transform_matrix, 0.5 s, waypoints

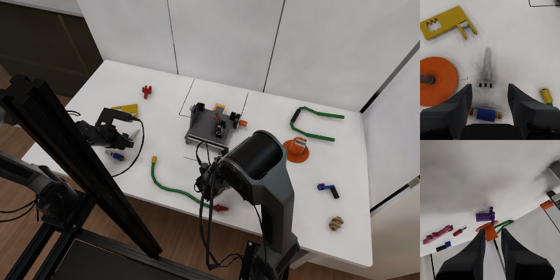R 259 -190 61, 69 -34 -63, 67 64 39, 23. L 250 249 65, 55 -7 -83, -8 -100 3, 52. Camera -159 -195 799, 55 16 -82, 29 -96 0
right matrix: -0.270 0.668 0.694 0.259 0.692 0.635 -0.343 -0.190 -0.670 0.387 -0.634 0.061; gripper: 0.023
left matrix: 0.829 -0.078 0.554 0.250 -0.047 -0.996 -0.070 0.249 0.558 0.032 -0.830 0.065; gripper: 0.052

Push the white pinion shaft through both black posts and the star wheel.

right matrix: -0.259 0.661 0.704 0.261 0.676 0.645 -0.357 -0.193 -0.690 0.384 -0.614 0.063
left matrix: 0.818 -0.115 0.564 0.235 -0.099 -0.993 -0.060 0.259 0.567 -0.007 -0.824 0.056
